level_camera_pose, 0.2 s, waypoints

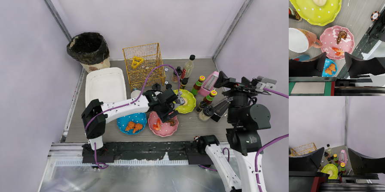R 353 427 337, 24 -27 93, 97 12 -22, 88. L 99 729 297, 44 88 18, 41 -2 -91, 68. Camera 849, -2 86 51, 100 3 0
R588607334524473593597512478088 L525682324544588518541498409068

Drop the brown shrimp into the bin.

L531684322539591511529499404067
